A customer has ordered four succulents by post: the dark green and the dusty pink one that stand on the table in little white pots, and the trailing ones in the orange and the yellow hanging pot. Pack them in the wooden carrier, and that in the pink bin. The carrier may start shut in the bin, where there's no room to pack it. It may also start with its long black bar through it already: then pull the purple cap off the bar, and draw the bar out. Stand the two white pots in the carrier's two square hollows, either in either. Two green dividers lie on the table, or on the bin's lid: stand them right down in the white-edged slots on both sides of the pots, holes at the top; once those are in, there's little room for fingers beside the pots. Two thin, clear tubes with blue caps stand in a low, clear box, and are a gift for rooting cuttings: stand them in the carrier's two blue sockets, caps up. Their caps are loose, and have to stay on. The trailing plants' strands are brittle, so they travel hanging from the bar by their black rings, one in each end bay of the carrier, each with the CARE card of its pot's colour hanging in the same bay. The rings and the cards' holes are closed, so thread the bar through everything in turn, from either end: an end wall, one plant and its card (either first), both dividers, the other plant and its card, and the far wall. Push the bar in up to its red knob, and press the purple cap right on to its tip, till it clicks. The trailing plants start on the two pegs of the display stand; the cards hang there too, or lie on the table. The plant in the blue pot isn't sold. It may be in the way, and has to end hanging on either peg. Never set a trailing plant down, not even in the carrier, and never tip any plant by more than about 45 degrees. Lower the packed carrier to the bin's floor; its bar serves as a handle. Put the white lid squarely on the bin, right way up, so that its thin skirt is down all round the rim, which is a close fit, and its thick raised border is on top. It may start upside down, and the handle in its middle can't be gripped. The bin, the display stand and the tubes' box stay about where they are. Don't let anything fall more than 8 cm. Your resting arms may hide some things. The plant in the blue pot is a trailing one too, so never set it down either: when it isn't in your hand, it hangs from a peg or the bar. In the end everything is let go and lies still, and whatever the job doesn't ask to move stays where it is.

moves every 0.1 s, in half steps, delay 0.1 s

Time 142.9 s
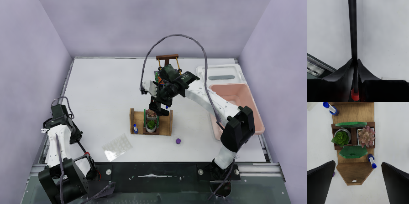C559 R503692364442580512517497599087 L402726330482595524578499563010

R589398593515594515500 L515476615518602501491
R589424606518600518500 L518478622518604501491
R588456613519604520500 L524484624517604499491
R587468620523606523500 L528486625517604499491
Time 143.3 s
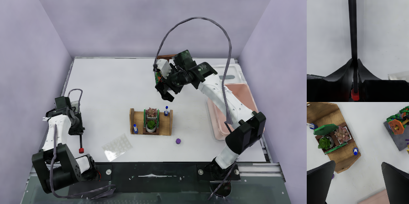C559 R516676380448573544559493580087 L404726342498596527599498516010

R586502624520606522500 L535492626519602499491
R588524628519606520500 L541494624518598497491
R587540622521602519500 L539498616520584496491
R586554618520600518500 L537500606519570494491
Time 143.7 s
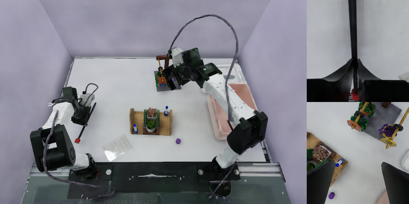C559 R525679393465567565586496551087 L408728354509596525597497476010

R570566595514582514500 L526516578517548493491
R556568572509564507500 L517530556514530492491
R538542545509544505500 L512536538512518493491
R529516527510530502500 L512540528510512492491
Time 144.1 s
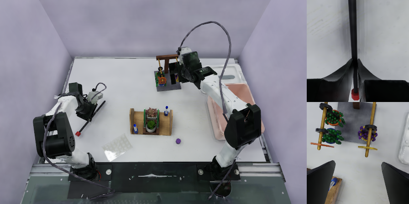C559 R533690404485565575598499520087 L410732362515596523589497455010

R525500518509522501500 L511530521508508492491
R523498514508516499500 L512516523510506492491
R524502510506514498500 L511508521508506492491
R523502508506514498500 L511504517508504492491
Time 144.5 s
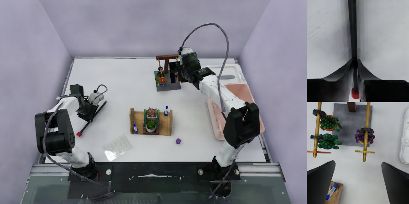C559 R534690406489563577599501514087 L410736363516596524588497453010

R520502507506512498500 L511504515506504493491
R514500503504508498500 L511504515506504493491
R509496501 L510502513506504493491
R503492501 L508500510504504494491
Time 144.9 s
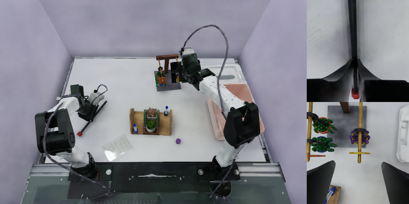C559 R536692407494562578600499509087 L410737364517595525588497453010

R502492499 L508500510504504494491
R499492498 L508500510504504494491
R498494496 L508500510504502494491
R498494496 L508500510504502494491
R498494496 L508500510504502494491
R498494496 L508500510504502494491
R498496496 L508500510504502494491
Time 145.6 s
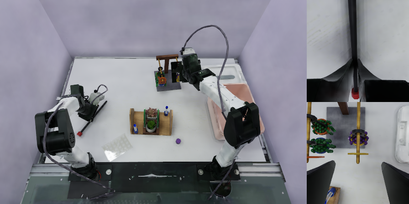C559 R537691407494561579600499508087 L411737364517595525588497452010

L508500510504502494491
L508500510504502494491
R497504499 L508500510504502494491
L508500510502502495491
L508500510
L506500510
L506500508
L506500508
L506500508
L506500508502500495536
L508500510502500495536
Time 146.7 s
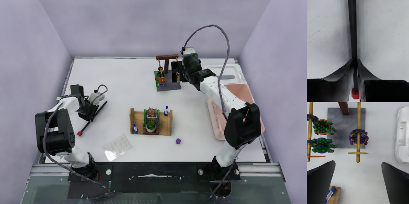C559 R537691407494561579600499508087 L411737364517595525587497452011

L506500508503500497532
L504502500
L504502498
L504502498
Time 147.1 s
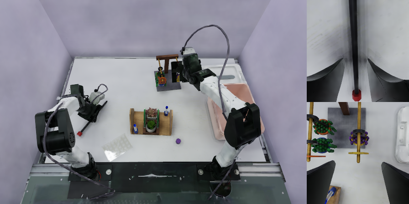C559 R536691407493561579600500509087 L411736365519595527587496451044

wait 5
L500474494
L495446489
L483436459496500500500
L467428436496502502500
L449434413
L437448396
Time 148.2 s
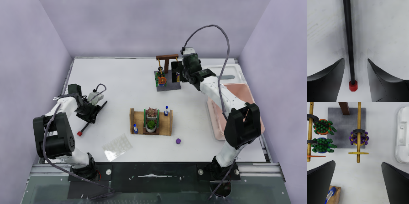C559 R536691407493561579600500509087 L410731360520595525587494452044

L443468394497504503500
L454480400494506502500
L466484423496508502500
L471486436496508502500
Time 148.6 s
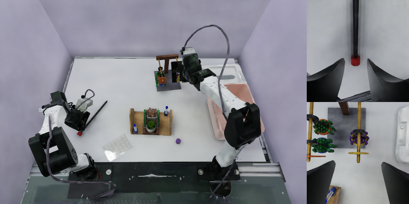C559 R536691407493561579600500509087 L401726347519595526589495455044

L479490455499508503500
L484492466499506503500
L490492476499506503500
L495490483
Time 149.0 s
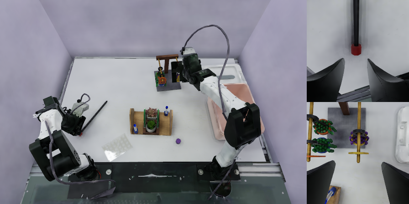C559 R536691407493561579600500509087 L397726342518595525588495453044

L496490486
L496490486
L496490486
L496490486
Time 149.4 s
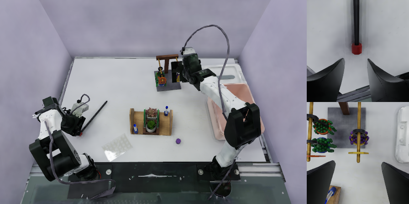C559 R536691407493561579600500509087 L397726342519595525588495453044

L497490488
L499492492
L500496496
hold
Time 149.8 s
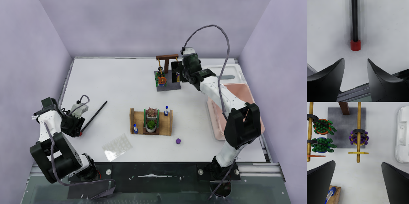C559 R536691407493561579600500509087 L397725340518595525587495452044

hold
L497498503
L497498503
L497498503
L497498503
L497498503
L497498503
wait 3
L498514510503500501500
L498528516505502502500
L497528514
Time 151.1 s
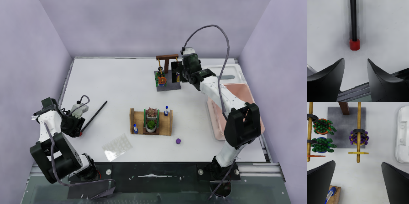C559 R536691407493561579600499509087 L397725340518595525587496452044

L500538511
L503540507
L506542508
L507534506
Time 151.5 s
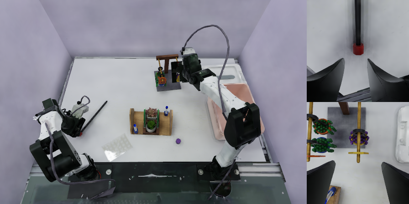C559 R536691407493561579600499509087 L396729342517595526587497452044

L506530504
L507528501497500499500
L510532498
L511536495495498498500
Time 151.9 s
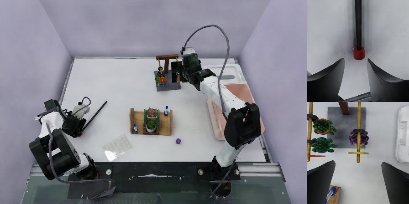C559 R536691407493561579600499509087 L396731342517595527587498451044

L510536494495498498500
L508530494
L507522495
L505518496
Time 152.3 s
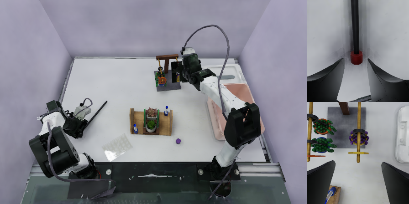C559 R536691407493561579600499509087 L397734342518595526587496451044

L505516496
L506516493
L506516493
L506514493
